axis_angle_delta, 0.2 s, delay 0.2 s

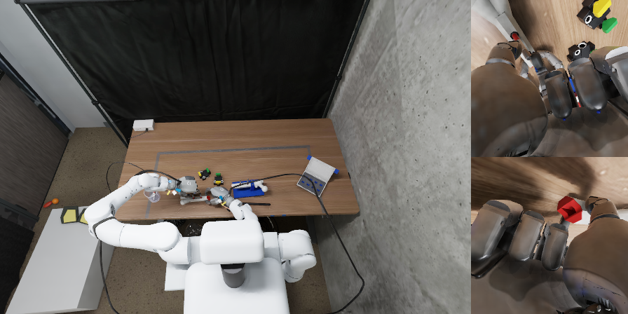R 411 162 15, -1 59 -81, -100 -2 1, 26, tips -61 -146 232, -59 -181 233, -30 -144 134, -9 -147 131, 10 -154 123. L 412 236 85, 22 9 -97, 43 -90 2, 16, tips -58 154 221, -57 179 222, -30 153 127, -9 155 123, 10 161 115. Camera -190 -2 1392, 54 -2 -84, -5 -100 -1

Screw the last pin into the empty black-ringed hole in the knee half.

right position: 0.0 0.0 0.0; gripper: 0.0; index: 0.0 0.1 0.0
left position: -0.3 -0.2 0.0; rotation: 0.10 -0.01 1.00 16.5; gripper: 1.8; thumb: 0.0 0.0 0.0; index: 0.0 0.0 0.0
